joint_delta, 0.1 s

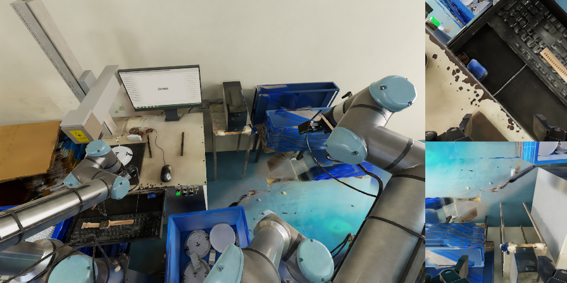R joints 44 -127 111 -94 -70 -42, 370 -448 431, 48 0 -88, 1 100 0, 87. L joints 67 -93 135 -132 -90 -71, 392 365 76, 0 0 -100, -74 67 0, 79. Camera -69 -67 928, 65 -2 -76, -5 -100 -2

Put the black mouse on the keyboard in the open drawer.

L428605387508499661499
